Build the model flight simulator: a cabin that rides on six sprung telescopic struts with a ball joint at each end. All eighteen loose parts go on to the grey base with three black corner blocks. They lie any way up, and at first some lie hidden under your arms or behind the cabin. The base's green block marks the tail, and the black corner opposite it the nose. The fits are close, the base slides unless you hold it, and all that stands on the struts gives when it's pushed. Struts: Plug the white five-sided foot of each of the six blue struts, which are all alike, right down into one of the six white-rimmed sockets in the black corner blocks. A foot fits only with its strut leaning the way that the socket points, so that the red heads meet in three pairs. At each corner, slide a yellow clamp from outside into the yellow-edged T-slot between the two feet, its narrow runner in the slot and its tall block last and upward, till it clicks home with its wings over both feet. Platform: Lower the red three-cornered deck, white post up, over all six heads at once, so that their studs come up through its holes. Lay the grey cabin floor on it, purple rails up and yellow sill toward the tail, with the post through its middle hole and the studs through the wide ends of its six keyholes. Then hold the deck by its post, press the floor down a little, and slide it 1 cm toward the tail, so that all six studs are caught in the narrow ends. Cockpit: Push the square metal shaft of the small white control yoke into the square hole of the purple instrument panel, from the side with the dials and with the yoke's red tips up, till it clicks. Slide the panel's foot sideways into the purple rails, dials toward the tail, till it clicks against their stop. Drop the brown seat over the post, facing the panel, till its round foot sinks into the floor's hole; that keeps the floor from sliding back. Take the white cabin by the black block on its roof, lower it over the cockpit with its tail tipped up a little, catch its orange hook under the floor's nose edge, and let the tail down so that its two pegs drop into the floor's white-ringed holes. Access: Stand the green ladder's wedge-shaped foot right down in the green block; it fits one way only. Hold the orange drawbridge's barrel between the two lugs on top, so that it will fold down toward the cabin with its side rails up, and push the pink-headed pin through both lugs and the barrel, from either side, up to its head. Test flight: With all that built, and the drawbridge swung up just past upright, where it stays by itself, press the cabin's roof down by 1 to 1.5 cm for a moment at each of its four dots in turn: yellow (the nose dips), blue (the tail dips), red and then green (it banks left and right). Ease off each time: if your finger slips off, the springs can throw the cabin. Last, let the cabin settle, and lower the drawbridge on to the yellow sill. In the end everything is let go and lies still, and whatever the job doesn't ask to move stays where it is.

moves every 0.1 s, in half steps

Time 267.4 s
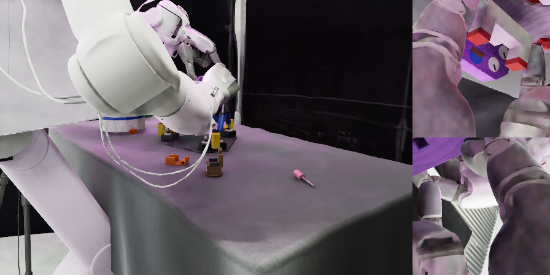C512 R504510500479515597410535475028e476496375 L502512521508598483596497528038e401482565

hold
hold
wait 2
R497504510
R494506518
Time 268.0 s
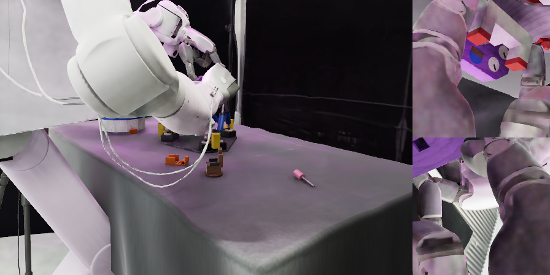C512 R504511501480515597409535475028e476497376 L502512521508598483596497528038e401482565

R494506518
R498504508
R498504508
R497506512
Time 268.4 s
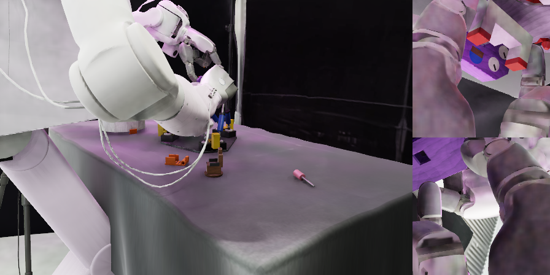C512 R503512503480515597409535475028e476499378 L502512521508598483596497528038e401482565

R496504514
R496504511
R498504508
R499502506
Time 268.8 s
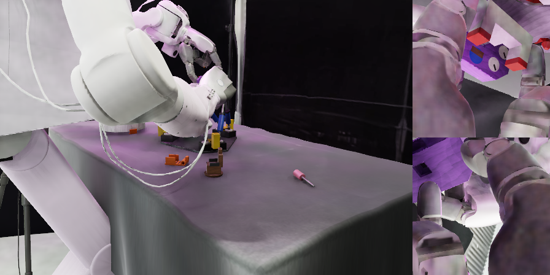C512 R502512506480515597409535475028e475500380 L502512521508598483596497528038e401482565

R498500508
R498500508
R498500508
R498500503
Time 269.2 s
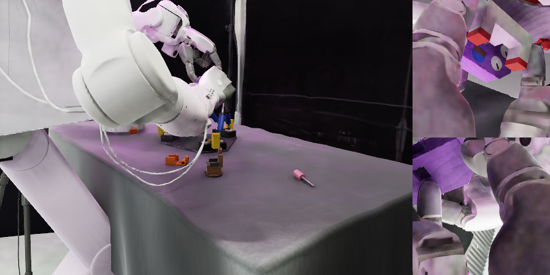C512 R502512507480515597409535476028e475501381 L502512521508598483596497529038e401482565

R499502502 L500500496
Re492506502 L501500494
L502498492
L503498490
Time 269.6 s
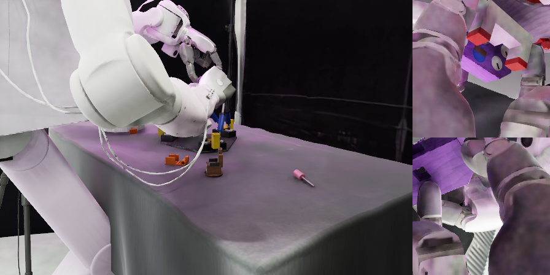C512 R502512507480515597409535476028e474502381 L503512521508598484596497529038e401482565

L503498488
L501498487
L502498485500502500490
R496500500 L503498483
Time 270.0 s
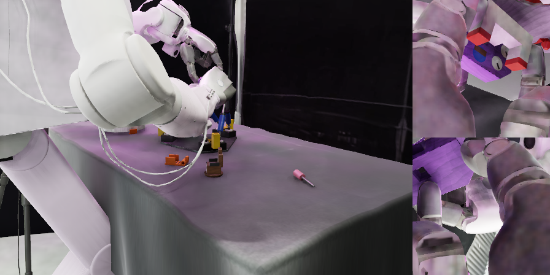C512 R503513507481515597409534477028e474502381 L503512520508599485595497530038e402483564

R495498501 L500496488
R495498501 L498496492
R495500501 L498496492
R495500501 L499498490
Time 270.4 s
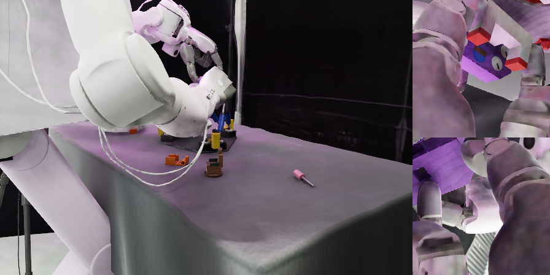C512 R503513507481515597409534476028e474502381 L503512520508599485595497530038e402482564

R495500501 L501498491
R495500501 L501496491
R496500502 L499498490
R496500502 L499498490
R495500501 L501496491
R495500501 L501498491
R495500501 L499498490
R495500501 L499498490
R495500501 L501498491
R495500501 L501496491
R496500502 L499496490
R495500504 L499498490
R494500506 L501498491
R494500503 L501498487492502498490
R495500501 L503500483488502497490
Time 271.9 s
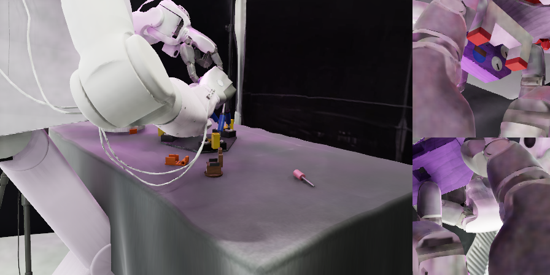C512 R503513507481515597409534476028e474502381 L503512520508598483595497530038e402483564

R494500503 L503500483488502497490
R496500502 L500498496494502499490
R495500501 L498498499
R495500501
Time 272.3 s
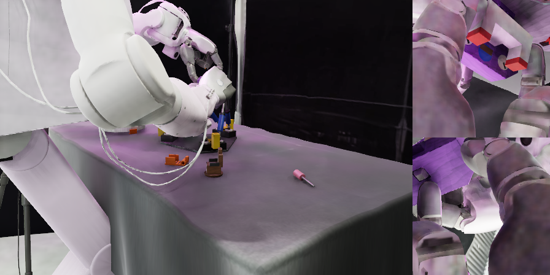C512 R502512507480515597409535476028e474502381 L503512519509597479596498529038e401483564

hold
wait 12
R498500499 L499498497498500499514
R499500495 L499496497498500499509
R500500493 L501496498498500499514
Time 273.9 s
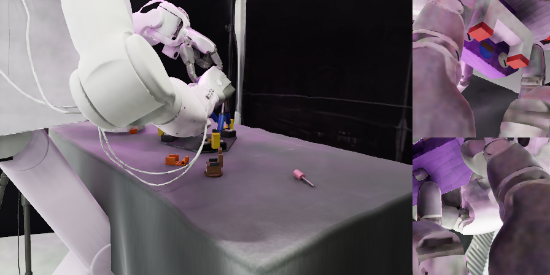C512 R502512507479515597410535475028e474502381 L503512519509597478596498529043e401483564

R503502495 L500498500500500500509
R504500493 L499498502
R504500493 L501496503
R504500493 L501496503
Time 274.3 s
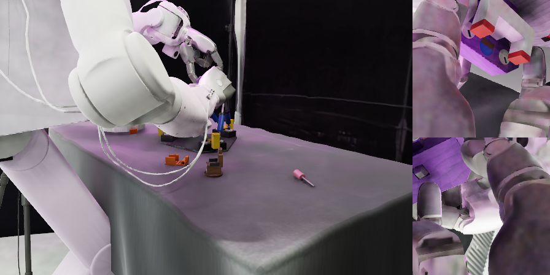C512 R502513506479516597410535475028e474501380 L503511519509597478596498529049e401483564

R504500493
R503500495
hold
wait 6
L498500503e498496503
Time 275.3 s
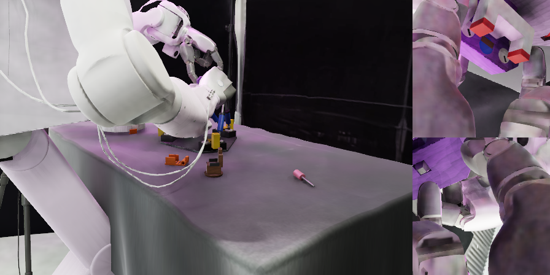C512 R502513505480515597409535475028e474501379 L503511519509597478596498529049e401482565

L496494511492498505500e495488509
L491488520487494511500e494476515
L487480530483492513500e491468520
L489474535480490514500e488464521
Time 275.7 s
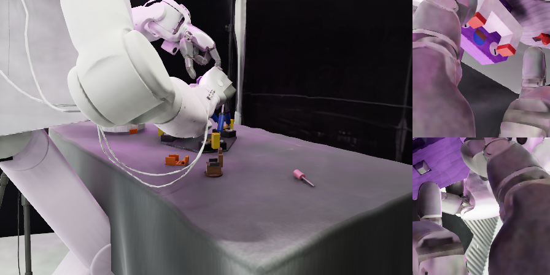C512 R502513505480515597409535475028e474501379 L501508524502594467594509533049e399477568

L489468535478488513500e486462520
L491466532479490511500e485466517
L494470526484492507500e488472512
L495480516491494504500e491484507
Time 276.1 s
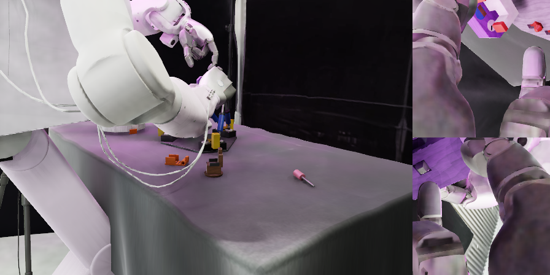C512 R502513505480515597409535475028e474501379 L499501529498589455591521537049e397471571

L499492506e496494502
hold
hold
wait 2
L496508500495500504500e499496502
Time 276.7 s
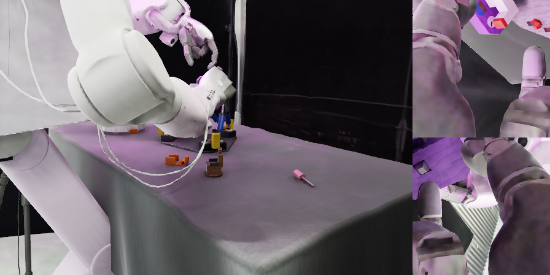C512 R502513505480515597409535475028e474501379 L499501530497588453590523538049e397470571

L486522501489500514500e500486504
L478532506480496526500e503474506
L474534513474492531500e502466508
L473528521476490530500e502464508
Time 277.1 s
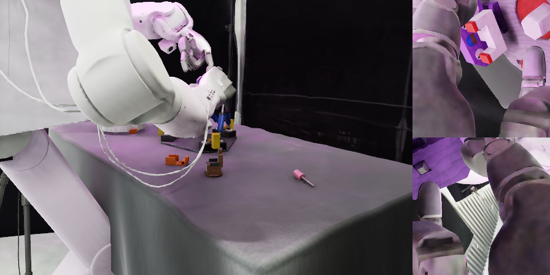C512 R502513505480515597409535475028e474501379 L494508532483577439581546536049e397465573

L479518525479490525500e500468507
L489508519486492515500e500480504
L498500508495496504500e499494502
L500500500
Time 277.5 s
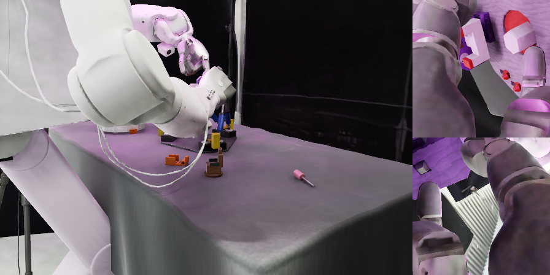C512 R502513505480515597409535475028e474501379 L491509535479570432575556535049e397461573

hold
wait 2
R501500503 L501506494
L502512489
R499500502 L501512491
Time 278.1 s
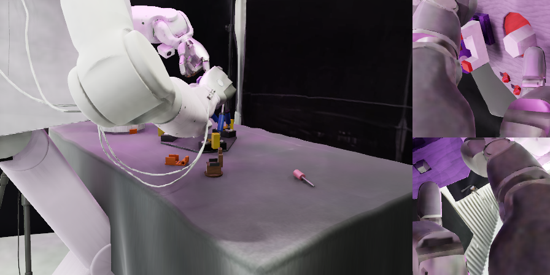C512 R502512505480515597409535475028e474501380 L492511533480570432575556535049e397461573

R498500503 L501510491
R498500503 L502510489502502501500e509486501
R498500503 L503510490e509484501
L504504493
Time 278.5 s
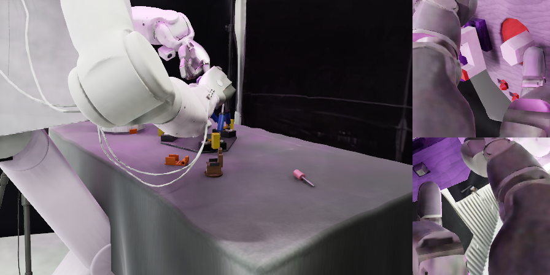C512 R502512506480515597409535475029e474501380 L492513531479571432575556535049e399460573

R499500502 L501502494
R500500504 L501500494
R498500508 L500500496
R498502508
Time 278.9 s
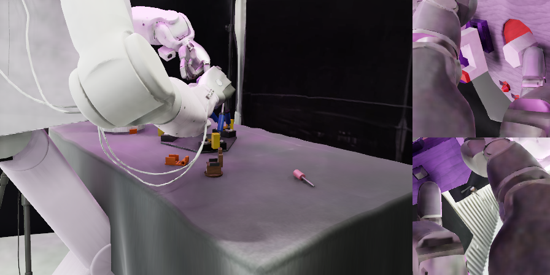C512 R502513507480515597409535475029e474502381 L492513531479571432575556535049e399460573

R499502506 Le502484501
R497500505 Le503482502
R497500505
R499500506
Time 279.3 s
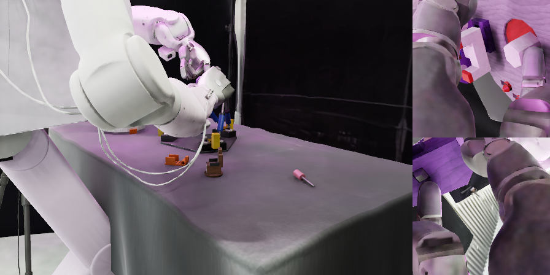C512 R501513508480515597409535475029e474502382 L492513530479571432575556535049e399458573

R498500508
R498500508
R499500506
R498502508
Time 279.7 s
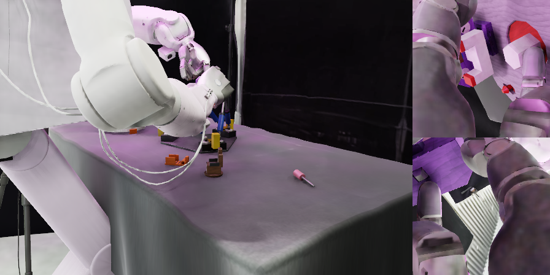C512 R501513509480515597409535476029e474503383 L492513530479571432575556535049e399458573

R498502508 Le502484501
R497500505 Le503484502
R499500502
R501500498
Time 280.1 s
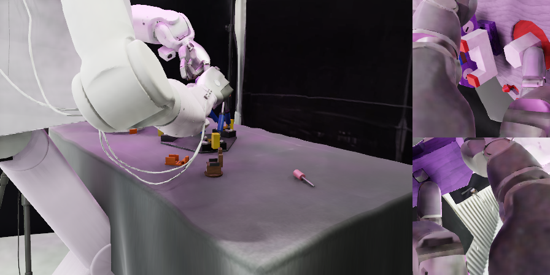C512 R501513510480515597409535475029e474503383 L492513530479570432575556535049e400456573

R499498497
hold
hold
hold
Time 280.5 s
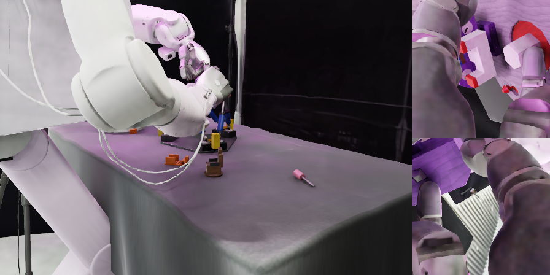C512 R501513510480515597409535475029e474503382 L492513530479571432575556535049e400456573

hold
hold
R506496482e500490484
R512484449e499470458
R509482445e500464453
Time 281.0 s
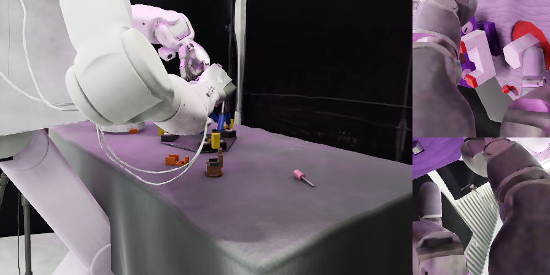C512 R502510503480515597409534476029e474500378 L492513530479571432575556535049e400456573

R501494475e501482479
R499500495
R500500500
hold
hold
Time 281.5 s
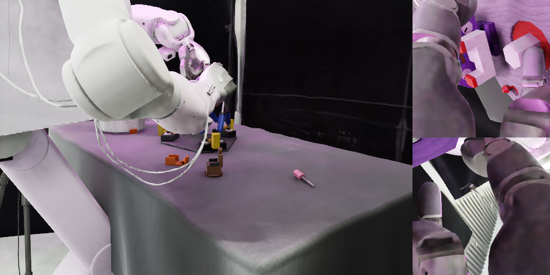C512 R502510501480516597409535475029e474498376 L492513530479571432575556535049e400456573

R500500500500500500524
R500500500500500500524
R500500500500500500511
hold
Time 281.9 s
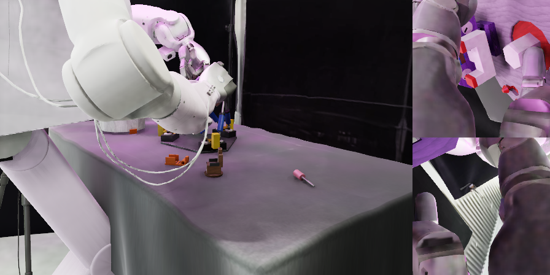C512 R502510501480516597409535475050e474498376 L492513530479571432575556535049e400456573

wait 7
L509486512500496500500e501500498
L524462538496490502500e505502499
L524458542496490502500e505502499
L510480518e503500499
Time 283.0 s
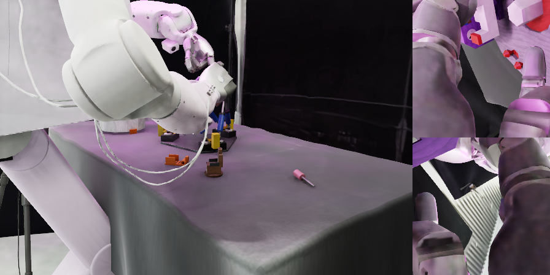C512 R502510501480516597409535475051e474498376 L496506537482569430573557538049e400456573

hold
hold
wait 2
R503500499501500503500e498500499
R511502493499504509500e497496494
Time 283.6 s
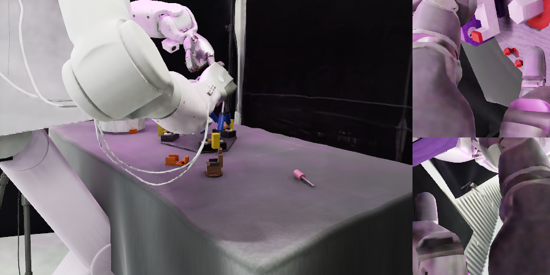C512 R503510501480515597409533476051e474498375 L496506537482569430572557538049e401456573

R522504483498508520500e494492487
R531508474497510528500e490490482
R534512469496512535500e487486478
R537514461496512542500e485482475
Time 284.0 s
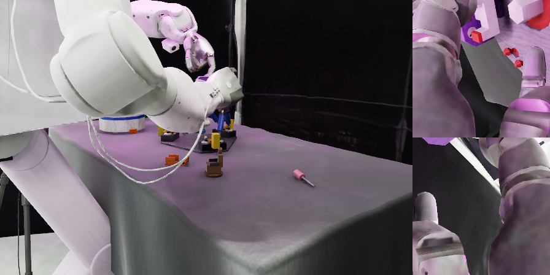C512 R510512495485513598402509484051e471495371 L496506537482569430572557538049e401456573

R537518457496512546500e484478472
R532520454496514551500e485474470
R526522452498512555500e485472470
R518522455499510557500e485470470
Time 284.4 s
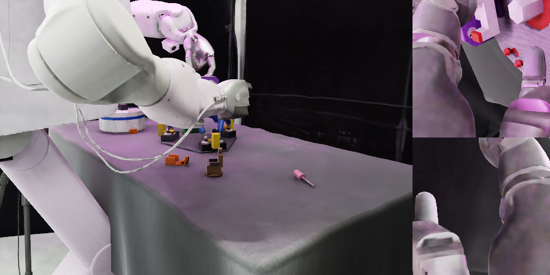C512 R517516485490510599405469493051e468489365 L496506537482569430572557538049e401456573

R509518457499508557500e487466471
R500516461500506556500e488464472
R490512466501504554500e492464474
R481506473503500553500e493464477
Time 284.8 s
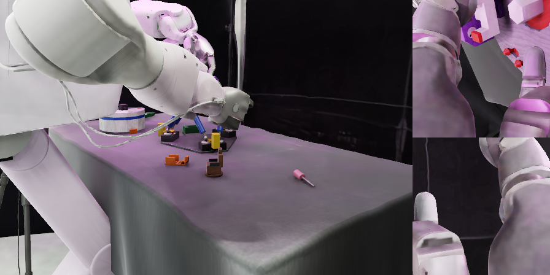C512 R516519477491505599427432497051e466482359 L496506537482569430572557538049e401456573

R475502479503498550500e493466480
R470498484503498546500e497466482
R468494488505496542500e499468486
R469490493505496538500e500472488
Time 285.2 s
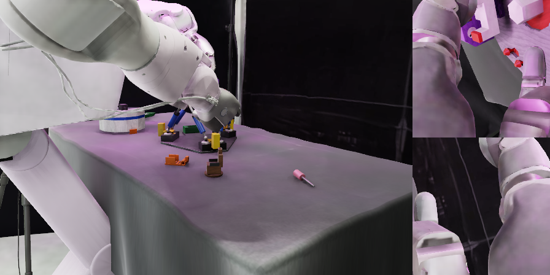C512 R510518474488498599455411493051e465475355 L496506537482569430572557538049e401456573

R472488497504496533500e501476491
R474490496504496525500e500482493
R480492498503496518500e500486496
R488494500503498511500e501492498
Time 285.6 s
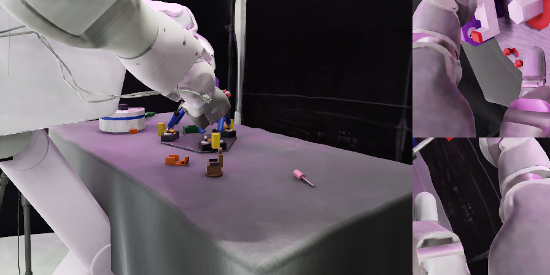C512 R506516473486494599471405490051e465471354 L496506537482569430572557538049e401456573

R497496501e500498500
hold
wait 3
R501500498501500503500e500500500
R502502497502504508500e496502500
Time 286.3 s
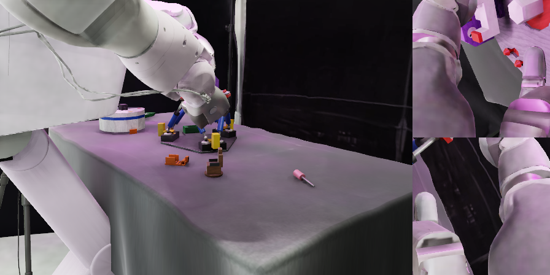C512 R505516473486492599473404489051e465471354 L496506537482569430572557538049e401456573

R506506494505510515500e487508499
R508508491508514521500e479512499
R509508489512518528500e475512499
R509512484513522533500e470514499
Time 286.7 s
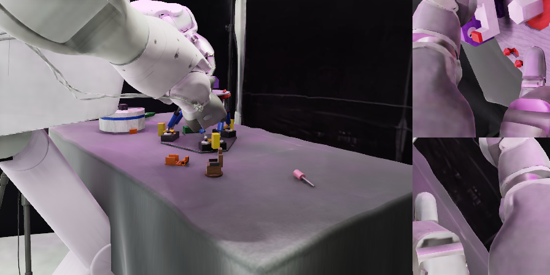C512 R507517471501484599490402484051e460474354 L496506537482569430572557538049e401456573

R511516481514526539500e465516500
R512518479518530543500e460518502
R513520478520532544500e456520504
R513524475523532548500e453520505
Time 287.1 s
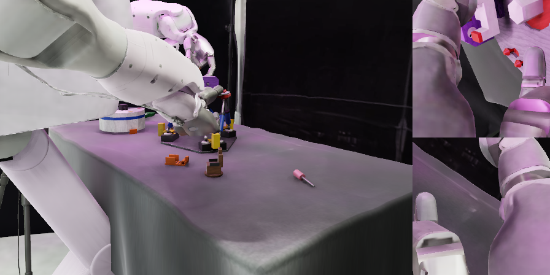C512 R510522466530475592518407469051e452478354 L496506537482569430572557538049e401456573

R510528471525534552500e451520508
R506530471525536552500e448518509
R504534470527538553500e446518512
R502536469530538552500e447518515
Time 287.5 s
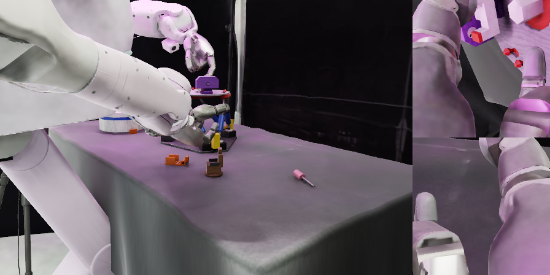C512 R511529460564477573540429442051e440482357 L496506537482569430572557538049e401456573

R499538469530538552500e448516518
R496540472530538552500e449516519
R490540473531536551500e450514522
R487540474530536548500e450512522
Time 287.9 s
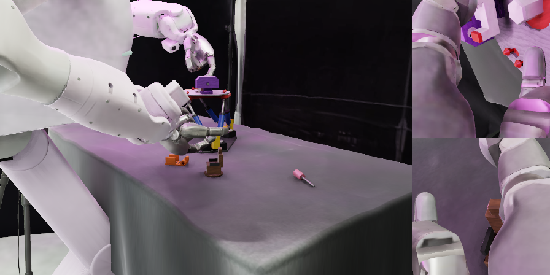C512 R510537454588493547542462417051e429485361 L496506537482569430572557538049e401456573

R485540477529534545500e455510522
R483538481528532542500e459508522
R482534483527530537500e462506522
R483530485525528533500e464506521
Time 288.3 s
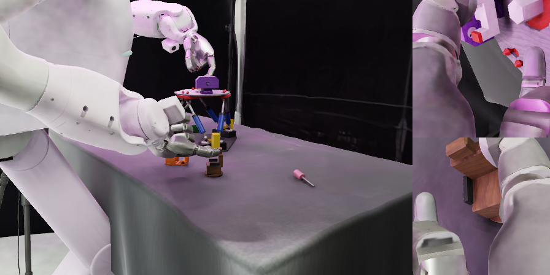C512 R507545450596514526527493404051e421487366 L496506537482569430572557538049e401456573

R483526490521524531500e470504519
R484522491518520525500e474502517
R488518493515518518500e480502514
R490514497511512513500e487502511
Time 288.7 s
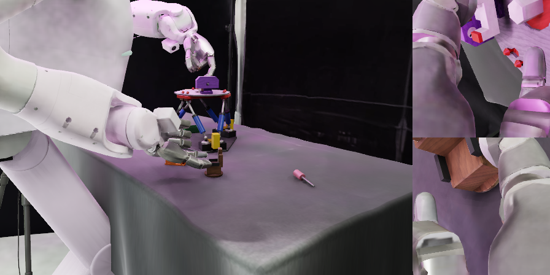C512 R504550448595528515513509401051e416487369 L496506537482569430572557538049e401456573

R495508497507506509500e491500507
Re496500502
hold
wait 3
R504504500
